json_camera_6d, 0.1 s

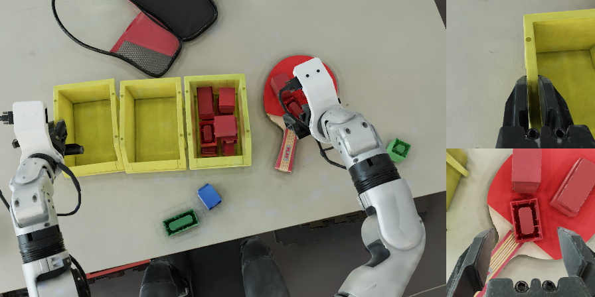R 151 -73 822, -25 -26 93, 90 -41 13, 63. L -314 -47 807, -8 -61 79, 100 -10 2, 11. Camera 838, 0 -26 -96
{"right": {"position": [0.151, -0.073, 0.822], "rotation": [-0.351, -0.872, -0.341, 0.902, -0.412, 0.126], "gripper": 0.063}, "left": {"position": [-0.314, -0.047, 0.807], "rotation": [-0.063, -0.783, -0.619, 0.995, -0.097, 0.022], "gripper": 0.011}}

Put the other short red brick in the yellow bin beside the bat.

{"right": {"position": [0.147, -0.079, 0.845], "rotation": [-0.339, -0.849, -0.406, 0.903, -0.415, 0.112], "gripper": 0.063}, "left": {"position": [-0.314, -0.047, 0.807], "rotation": [-0.062, -0.782, -0.620, 0.995, -0.095, 0.021], "gripper": 0.000}}
